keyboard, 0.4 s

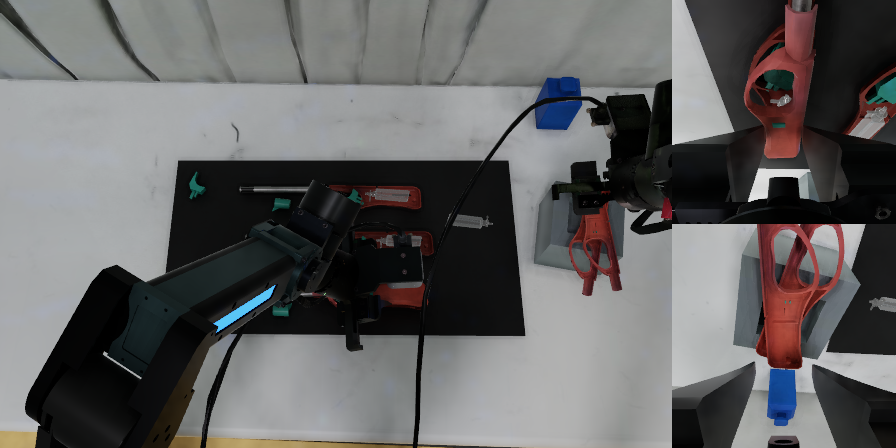R 310 723 323, -1 94 34, -100 0 -5, 46. L 42 821 225, 57 82 2, -3 0 100, 29. Camera 853, -2 93 37, 100 2 0

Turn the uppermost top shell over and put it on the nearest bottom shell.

R> f23 L> d1 f10 x10
